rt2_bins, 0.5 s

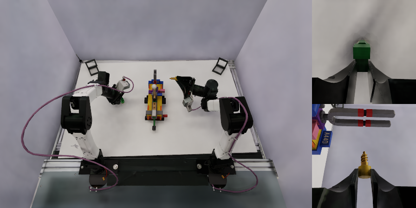R 422 -119 202, 28 96 4, -9 -2 100, 21. L 392 240 39, 31 -44 -84, -82 -57 0, 20. Camera -184 -1 961, 51 1 -86, 0 -100 -1

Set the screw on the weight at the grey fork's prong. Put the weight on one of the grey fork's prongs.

0 128 128 128 128 128 128 255 128 128 128 128 128 128 255
